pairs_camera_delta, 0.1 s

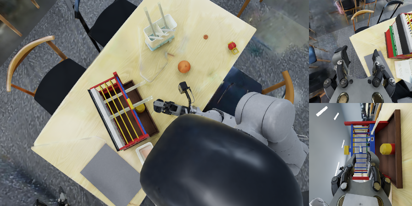R 5 3 1044, -95 -30 5, 0 17 99, 30. L -359 320 838, -43 -65 62, 86 -50 8, 69. Camera 1179, 0 -16 -99

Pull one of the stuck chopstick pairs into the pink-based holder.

R: position x=-17 y=-5 z=+0 rotation rx=+0.0 ry=-0.1 rz=+0.0 grip=-1 | L: position x=+0 y=+0 z=+0 grip=+1
